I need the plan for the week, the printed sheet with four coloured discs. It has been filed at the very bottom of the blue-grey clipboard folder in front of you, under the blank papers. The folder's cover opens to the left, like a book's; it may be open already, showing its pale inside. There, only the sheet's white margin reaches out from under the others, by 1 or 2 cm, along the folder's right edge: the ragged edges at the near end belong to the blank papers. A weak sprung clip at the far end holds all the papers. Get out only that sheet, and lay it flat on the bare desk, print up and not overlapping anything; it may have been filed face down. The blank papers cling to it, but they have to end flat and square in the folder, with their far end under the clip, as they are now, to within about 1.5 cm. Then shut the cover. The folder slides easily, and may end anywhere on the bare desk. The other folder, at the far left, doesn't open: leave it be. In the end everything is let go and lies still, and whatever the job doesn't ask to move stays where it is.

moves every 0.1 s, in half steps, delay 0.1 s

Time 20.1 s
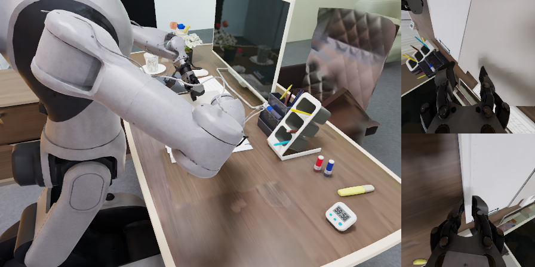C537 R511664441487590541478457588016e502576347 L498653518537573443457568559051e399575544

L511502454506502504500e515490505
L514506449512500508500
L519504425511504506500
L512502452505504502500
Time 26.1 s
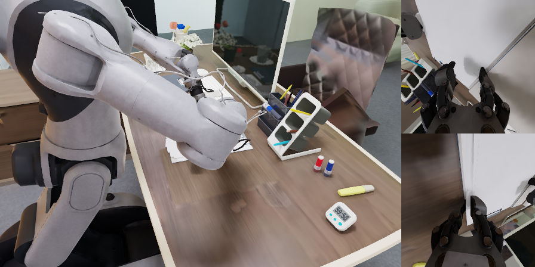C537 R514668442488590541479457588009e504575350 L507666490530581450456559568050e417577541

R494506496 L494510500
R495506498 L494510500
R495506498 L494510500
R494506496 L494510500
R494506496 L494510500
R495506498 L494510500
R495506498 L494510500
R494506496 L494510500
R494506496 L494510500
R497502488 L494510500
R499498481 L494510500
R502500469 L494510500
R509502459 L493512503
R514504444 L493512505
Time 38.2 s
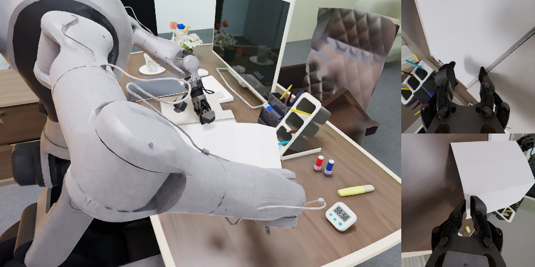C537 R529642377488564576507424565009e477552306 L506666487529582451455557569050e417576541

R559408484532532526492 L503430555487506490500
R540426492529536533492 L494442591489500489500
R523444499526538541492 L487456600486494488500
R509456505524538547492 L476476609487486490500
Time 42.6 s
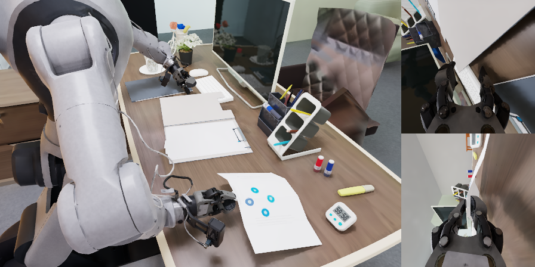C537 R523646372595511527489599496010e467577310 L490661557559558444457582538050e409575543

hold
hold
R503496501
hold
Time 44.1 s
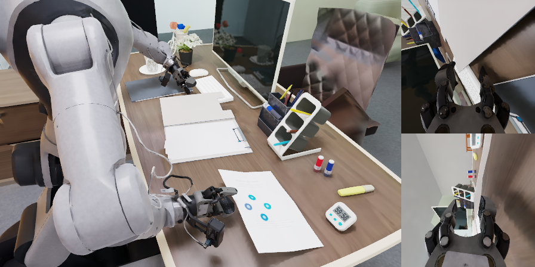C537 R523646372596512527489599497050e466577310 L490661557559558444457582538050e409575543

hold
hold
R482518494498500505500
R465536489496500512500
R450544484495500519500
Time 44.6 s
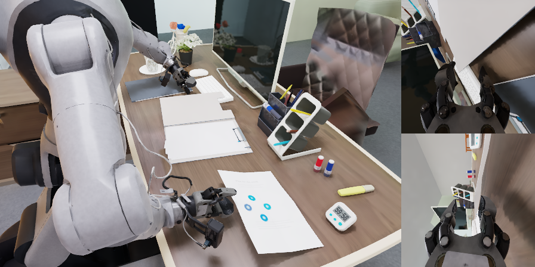C537 R521647371595514527487599496050e465577309 L490661557559558444457582538050e409575543

R446540485493500520500
R442524485493498520500e480480482
R439514484494498522500e480470478
R439494484494494522500
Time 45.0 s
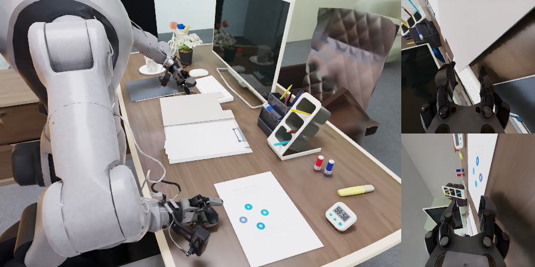C537 R511654369593528526473596492050e463574307 L490661557559558444457582538050e409575543

R440478490494488518500
R454456510495480513500
R467442531497472508500
R483430548499468503500
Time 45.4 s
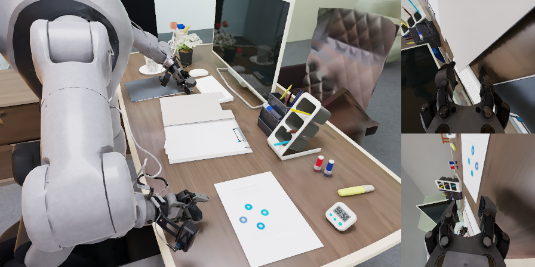C537 R501648370586539534464592485050e464563303 L490661557559558444457582538050e409575543

R490426560498464501500
R494440565500470500500
R498458564501478497500
R496468562502482499500
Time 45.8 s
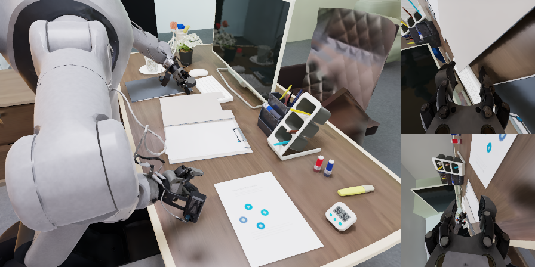C537 R499636382575540552468592476050e466552301 L490661557559558444457582538050e409575543

R493472566502482499500
R494474570502484499500
R494476574502484499500
R496482549502490499500
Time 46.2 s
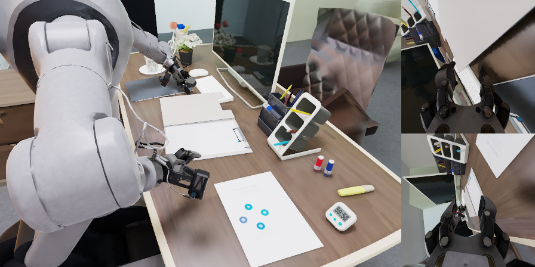C537 R497631395568541561471591472050e467552301 L490661557559558444457582538050e409575543

R496484549502490499500
R491484562502486499500
R492474575504484500500
R496482549503490501500
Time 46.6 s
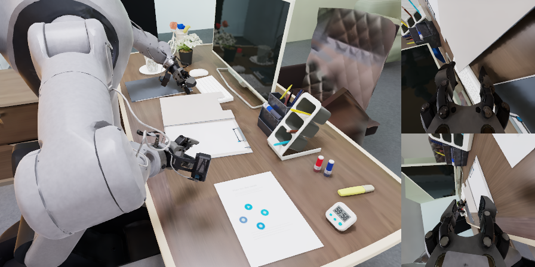C537 R495628406562541567474591469050e467556302 L490661557559558444457582538050e409575543

R496480549504490498500
R491482562502484499500
R491476577503482501500
R497480551504490498500
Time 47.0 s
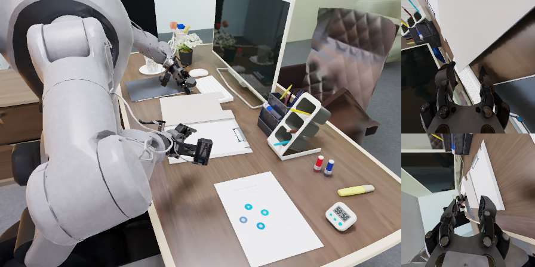C537 R494625418555541573477591466050e467561304 L490661557559558444457582538050e409575543

R497478551504490498500e492534508
R493482561500486500500e493544514
R489476574503484501500
R492482549504490500500
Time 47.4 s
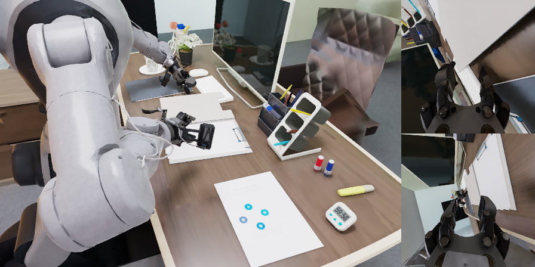C537 R493622429548541577480591464050e467569306 L490661557559558444457582538050e409575543

R496478549504490500500
R491482562502486499500
R495472576504484498500
R497480551504490500500
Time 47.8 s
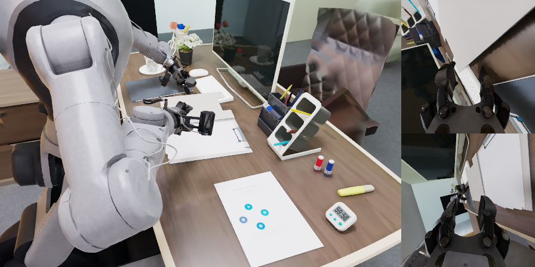C537 R491619440541541582483591463050e469577311 L490661557559558444457582538050e409575543

R499480550504490498500
R493484561500486500500
R492474575503484501500
R495480552504488498500e504538535
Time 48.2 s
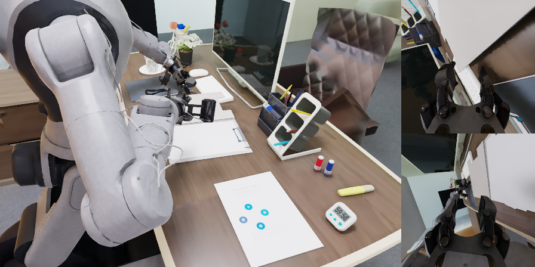C537 R489616451533541585486591461050e471585318 L490661557559558444457582538050e409575543

R497480551504488498500e503536540
R493484561501486502500
R492476570503486501500
R496478549504490498500
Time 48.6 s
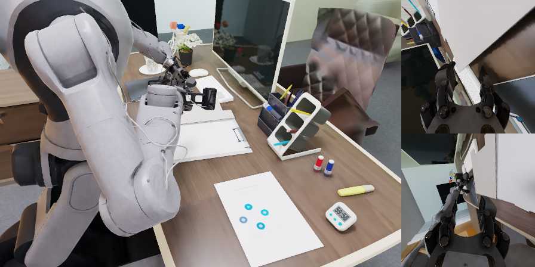C537 R488613462525541588490591460050e473592327 L490661557559558444457582538050e409575543

R493484542502490499500
R493492540500490500500
R494488537503492501500
R493492531501494502500
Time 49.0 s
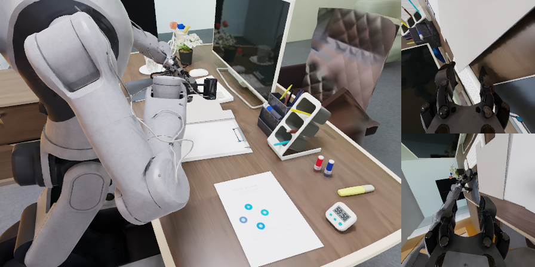C537 R487610471519540590493592461050e477596334 L490661557559558444457582538050e409575543

R495494524500494500500
R493494520500494500500
R496496517
R495496515500496500500
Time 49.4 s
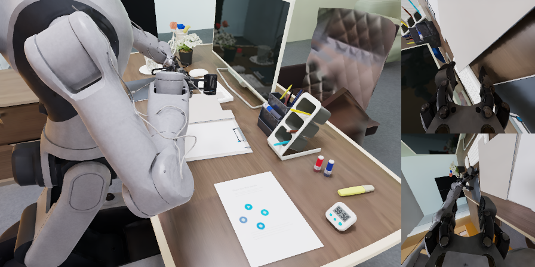C537 R487609475516540590494592461050e478598339 L490661557559558444457582538050e409575543

R495498515
R495498515500496500500
R495498513
R497498508
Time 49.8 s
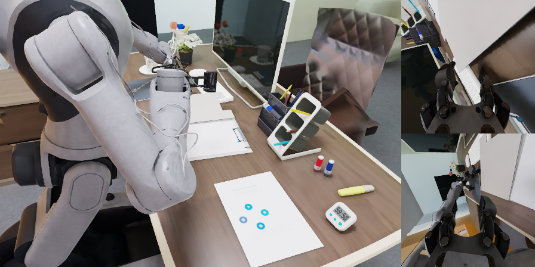C537 R486608478515540591495592461050e479598341 L490661557559558444457582538050e409575543

R497500503
hold
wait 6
R489500494500498500500 L491504493499498498500
R478500488 L482508483
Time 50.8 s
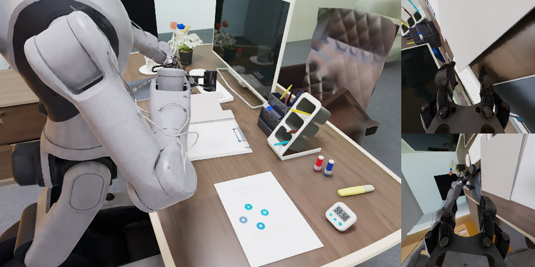C537 R486608478514540591495592460050e480598342 L490661556560557444457582538050e409575543

R482500488 L479512474
R493502494 L484508472501498502500
L493506466
L496504465
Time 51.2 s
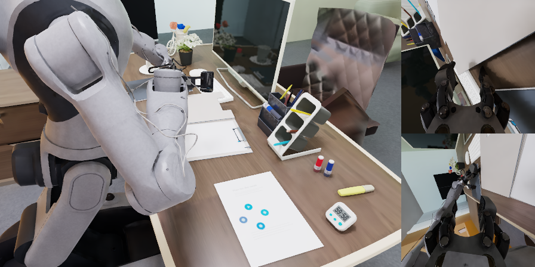C537 R483608477513540591496592460050e479598341 L487662552561557445456582537050e402573545

L501484471497502499500
L499466481
L500444489496500495500
L502432488495502493500
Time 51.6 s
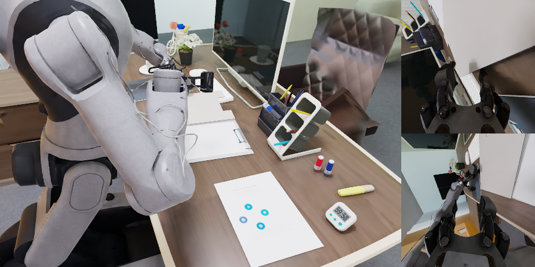C537 R483608477513540591496592460050e479598341 L487658547561556444457583537050e397569547

L502428484495506493500
L502428480495508493500
L502432478494510496500
L504432472496512495500
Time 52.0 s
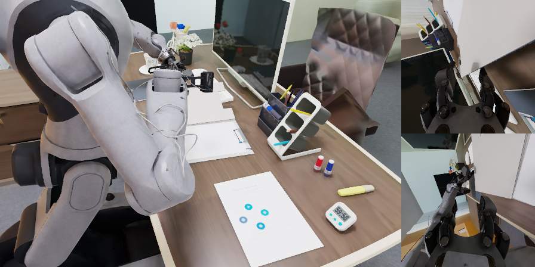C537 R483608477513540591496592460050e479598341 L487644544561552440461585535050e392561550

L509432468495512493500
L510430466495514493500
L506454478496508495500
L508456473496508495500
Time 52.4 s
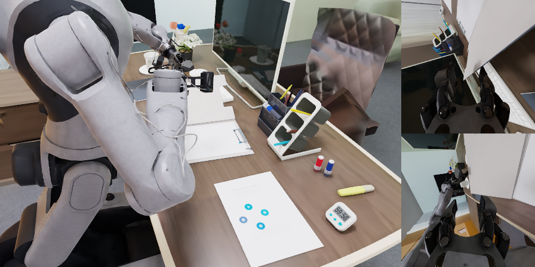C537 R483608477513540591496592460050e479598341 L488631538557548433467588535050e390556551

L505452461496512495500
L511440452495514493500
L507460469496508495500
L509464464496508495500
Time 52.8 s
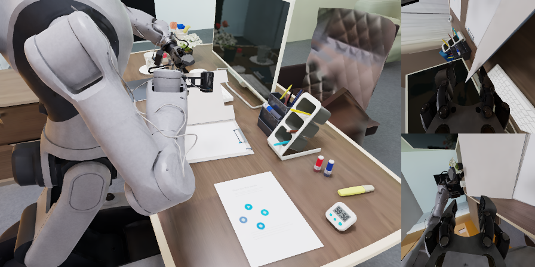C537 R483608477513540591496592460050e479598341 L489622530553544428472590534050e389553552

L510460450494512496500
L512452439493514494500
L508468462496510495500
L508474458496506495500
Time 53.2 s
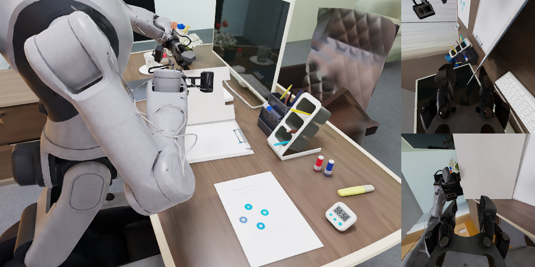C537 R483608477513540591496592460050e479598341 L490615521549540422477592533050e389552552

L513474443494506496500
L511468428492508497500e499512498
L509478455494504496500
L509486453
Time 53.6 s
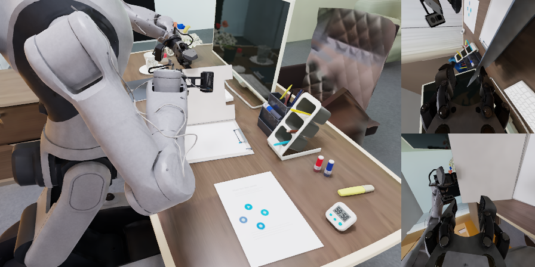C537 R483608477513540591496592460050e479598341 L492609510546536419481593530050e389553552

L512490439
L511486426
L511490426
L510494424
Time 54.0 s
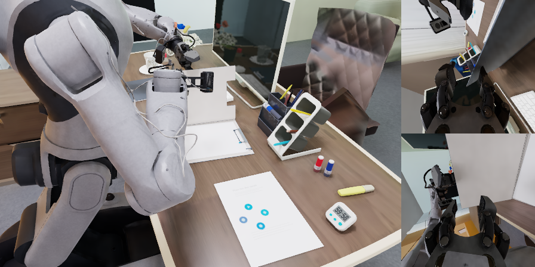C537 R483608477513540591496592460050e479598341 L495607498547535419481594530050e389554551

L510496440
L510498440
L513502432
L505500450
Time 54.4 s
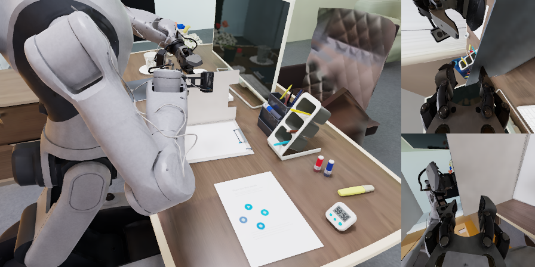C537 R483608477513540591496592460050e479598340 L497607486547535419481593530050e391557551

R505510476498498501500 L501498480
R509520453496496502500
R515532437494498500500 L495498526
R516536435494498500500 L492496553
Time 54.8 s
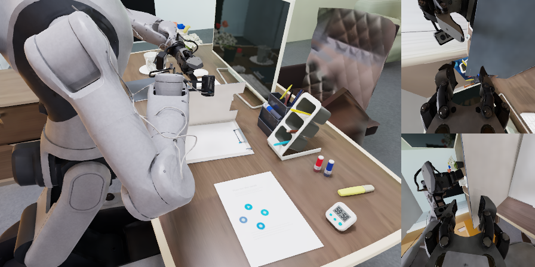C537 R484611471511541591496591459050e479595335 L497607482546535418482594529050e392558551

R514534444494498500500 L494496559
R515538446493498499500 L494496552
R514542444494498500500e482472456 L491496551
R514552440492498501500e480470456 L492498555e488496498
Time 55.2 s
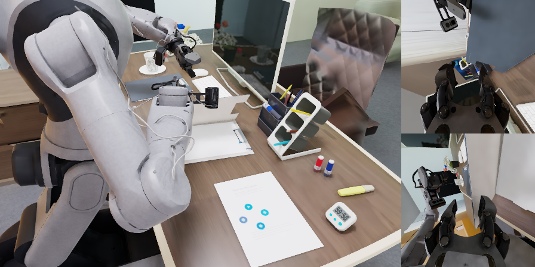C537 R486617460509544589497590456050e477588324 L495606492546535418482594529050e389555551

R511538459494500500500 L496498536e493502499
R511542463494500500500 L495500530496498502500
R509548459496498500500 L493500535495498504500
R512564450492498501500 L492500544499496507500
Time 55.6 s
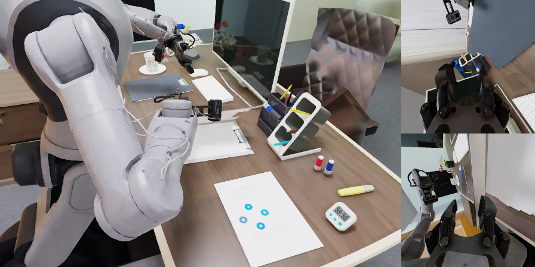C537 R488625452509546588497589454050e475583319 L494606500546534418481594528050e388554551

R507546465494498500500 L495498530
R506550472494498500500 L497498523497496508500
R506558472 L497500523493496514500
R507572465492498501500 L496500528493494514500
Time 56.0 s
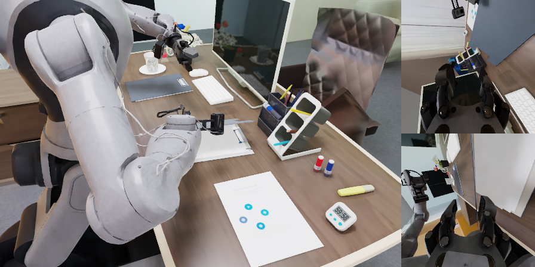C537 R489635445507549587498587451050e473581316 L492606506546535418474593525050e387553551

R503548477494498500500 L501498517497496508500
R502546484496498502500 L497502514495494513500
R502560484496498502500 L496502517489492522500
R502560484494498502500 L496504517491492519500
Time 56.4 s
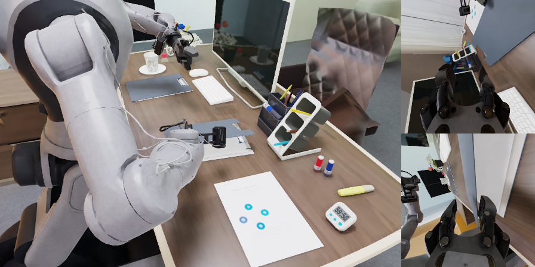C537 R490646441506552585499585448050e473582316 L492606510545536419463591519050e387553551

R501550482496498502500e487518505 L499502518489492522500
R504548479496498500500e484516504 L496506521486490530500
R508536462 L497504523486488530500
R511516452 L494504522486488530500
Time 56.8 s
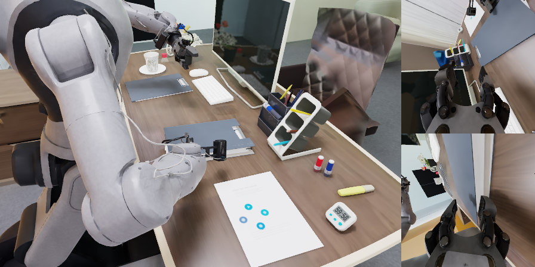C537 R490656436504555584499584445050e471584317 L491608514544538419445583509050e388553551

R530490451 L496504521486488530500
R544470454 L497504523486488530500
R539468473 L499502513492494516500
R535462481500500496500 L499502513493494514500
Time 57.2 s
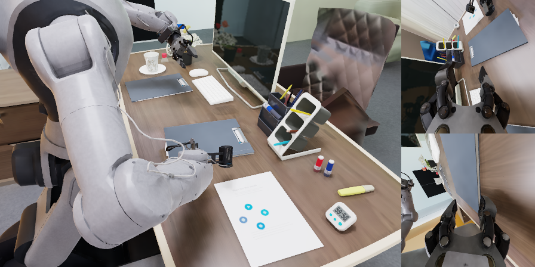C537 R495654428504555583498583445050e471578312 L489609518543539419429570496050e389553552

R536446483500498494500 L497504514489492522500
R541448483500498494500 L497502514491492519500
R516446481498494484500 L499500513491492519500
R492440475495488476500 L498502516488492522500
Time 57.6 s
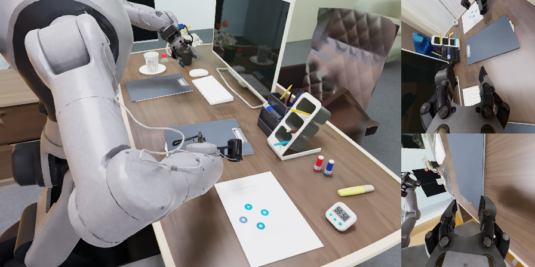C537 R501645424505555583503583445050e472571309 L488610521541540418420559488050e390554552

R486444478493488479500 L499502513491494519500
R487446473493490479500 L499504513491492519500
R485444474495490476500 L498502516491492519500
R486450476495488478500 L497502514491492519500
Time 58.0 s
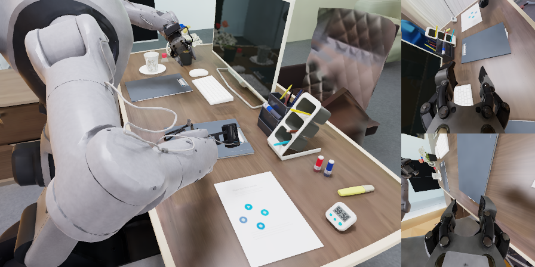C537 R497634420508557582521579442050e471559304 L487611524540540418413544480050e391555552

R491472484497492488500 L501502508496496510500
R496476486496496491500
R495472489497496488500
R494472490497494488500
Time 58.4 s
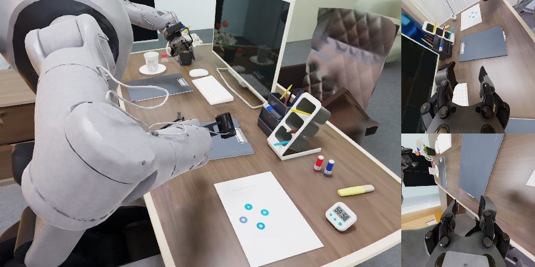C537 R495627416509558581531575442050e470549302 L487611526539541418411538476050e392555552

R496478491498496490500
R499482492499498492500
R500484494498498494500 Le503488503
R498488494498498494500 Le503486503
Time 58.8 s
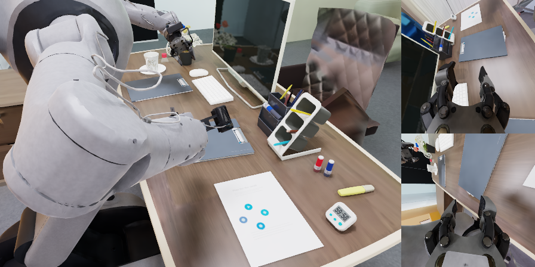C537 R493623415510559580537573442050e468543301 L487611526539540417411538476050e392555552

R500488496500498494500
R500490496
R498490496498498496500
R498490496
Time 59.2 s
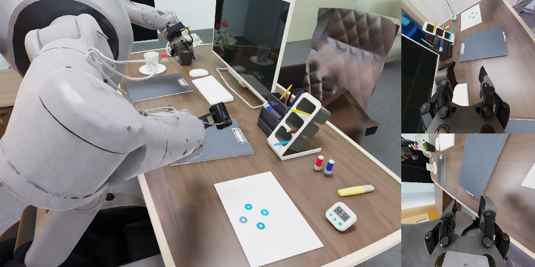C537 R492621414511559580540571442050e468540301 L487611526539541417410538476050e393554552

R502494499
R504498500
R503498501
R503498501
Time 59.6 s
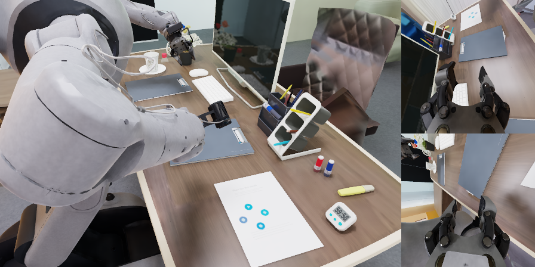C537 R492620413511560580541570442050e468539301 L487611526539541417410538476050e393554552

R504498500
hold
hold
hold
hold
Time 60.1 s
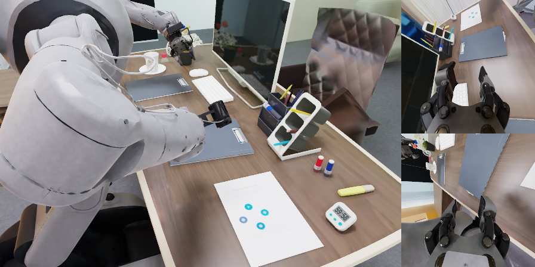C537 R492620414511559580541570442050e467539301 L487611526539541417410538476050e393553552

hold
hold
hold
hold
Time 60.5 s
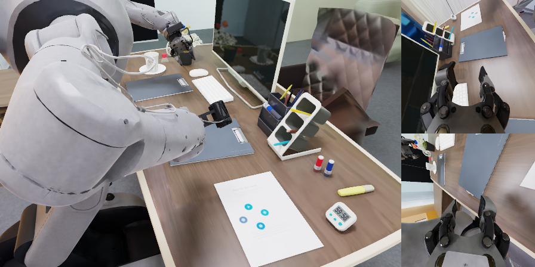C537 R493620413511559580541570442050e467539301 L487611526539541417410538476050e393553552

hold
hold
hold
hold
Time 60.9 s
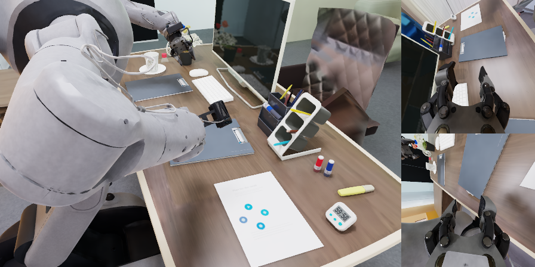C537 R493620413511559580541570442050e467539301 L487611526539541417410538476050e393553552

hold
hold
